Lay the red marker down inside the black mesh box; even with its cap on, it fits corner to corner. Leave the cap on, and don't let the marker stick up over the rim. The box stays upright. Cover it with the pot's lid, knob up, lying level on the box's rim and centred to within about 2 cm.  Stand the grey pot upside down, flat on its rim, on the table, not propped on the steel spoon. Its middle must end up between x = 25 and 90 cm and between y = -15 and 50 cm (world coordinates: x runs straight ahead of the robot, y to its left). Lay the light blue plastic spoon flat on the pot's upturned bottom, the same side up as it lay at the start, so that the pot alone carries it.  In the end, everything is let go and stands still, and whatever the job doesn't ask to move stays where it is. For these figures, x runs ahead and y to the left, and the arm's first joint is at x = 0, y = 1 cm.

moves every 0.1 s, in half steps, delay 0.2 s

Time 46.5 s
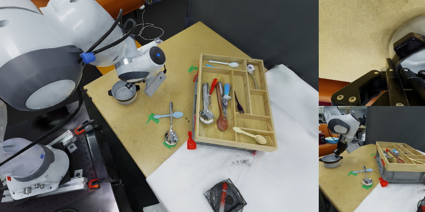C562 R459685387459587527444500417006e444539303

R492412484489504499495
R504414491464512495495
R511428495442520490495
R514454492424526485495
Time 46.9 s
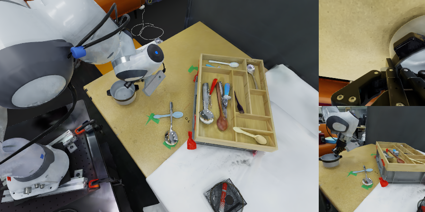C562 R458679385460588524443496418006e440536304

R515474494418530480495
R517488485417534476495
R523498475416536472495
R526502466417536468495
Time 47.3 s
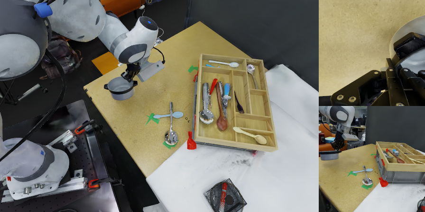C562 R459674384470595492432473431006e431533312

R528506464419536466495
R526508464420534461495
R526506466419532459495
R527504470420530455495
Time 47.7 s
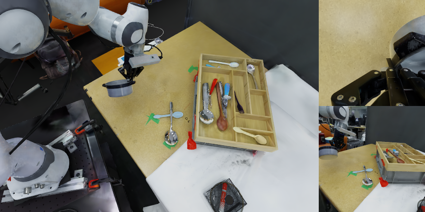C562 R461674377483589459418464456006e427538323

R528502472421528450495
R530510482424526448495
R532518489428524446495
R529532499446516460495
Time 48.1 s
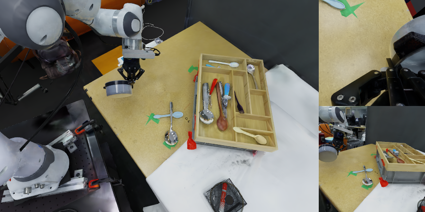C562 R463674371494570429406472480006e425549336

R524544504466512474495
R516542504480508487495
R512532499488508493495
R507514494491506496495
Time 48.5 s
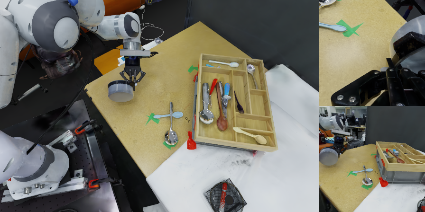C562 R465681371501556417402485489006e424562346

R499504490493504498495
R498498492495504497495
R498498492495504497495
R498498492495504497495
